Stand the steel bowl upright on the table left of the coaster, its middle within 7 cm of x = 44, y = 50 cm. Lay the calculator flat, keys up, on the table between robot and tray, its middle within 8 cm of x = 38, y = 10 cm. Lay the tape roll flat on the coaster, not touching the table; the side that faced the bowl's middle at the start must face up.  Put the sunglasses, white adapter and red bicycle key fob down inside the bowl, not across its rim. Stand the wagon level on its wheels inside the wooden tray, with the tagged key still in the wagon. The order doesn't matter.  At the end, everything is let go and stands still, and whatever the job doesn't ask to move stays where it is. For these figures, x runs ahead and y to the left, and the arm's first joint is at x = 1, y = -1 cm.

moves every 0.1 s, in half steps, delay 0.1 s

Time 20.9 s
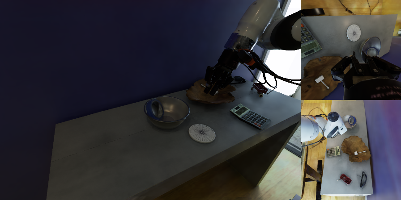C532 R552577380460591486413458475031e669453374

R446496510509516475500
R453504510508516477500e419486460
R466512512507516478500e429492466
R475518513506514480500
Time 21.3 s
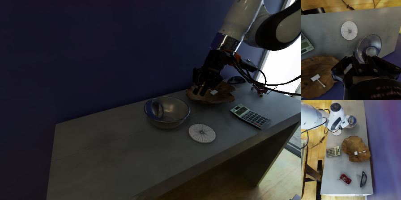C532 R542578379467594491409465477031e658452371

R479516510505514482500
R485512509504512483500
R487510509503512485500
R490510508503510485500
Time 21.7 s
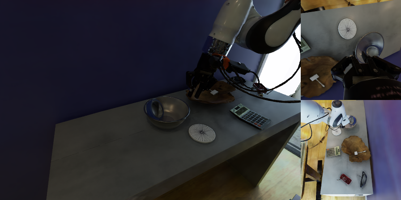C532 R537580379471595494407470479031e651453369

R491512506501510487500
R491514506501510487500
R490514505501510487500
R494512506500508488500
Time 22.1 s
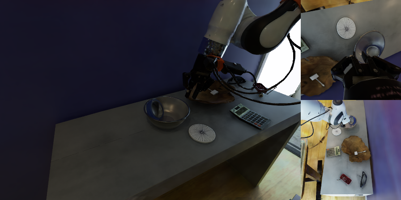C532 R535581379474596495406473480031e648454368

R498510506499508490500
R505506508498508492500
R507506507500508493500
R507506507500506493500
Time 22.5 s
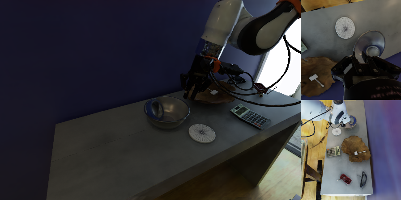C532 R534582380474597495405474481031e646455368

R508504505501506491500
R507502504500506493500
R503500502500504496500
hold
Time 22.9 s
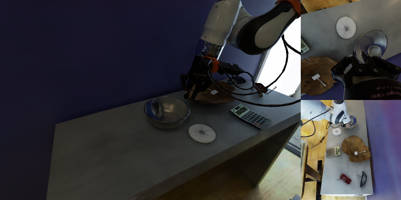C532 R535582380477597496404477483031e646455368

hold
hold
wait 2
R496524500
R493542500
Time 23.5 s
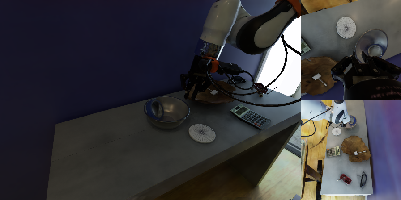C532 R535583380478597496404478483031e645456369

R487554499
R482554498
R478546498
R478536498498500506500
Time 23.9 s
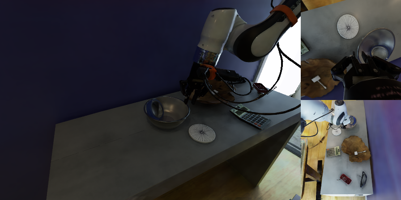C532 R535591380481598497403480483031e642459370

R479528499498500506500
R479520499498500506500
R481518500497500508500
R482516498497500508500
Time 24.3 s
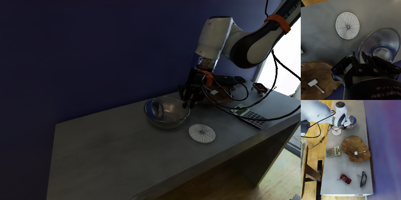C532 R534595380481598497403480483031e640462371

R484516499498500506500
R485514497498502506500
R485510497498502506482
R486504496498500506482
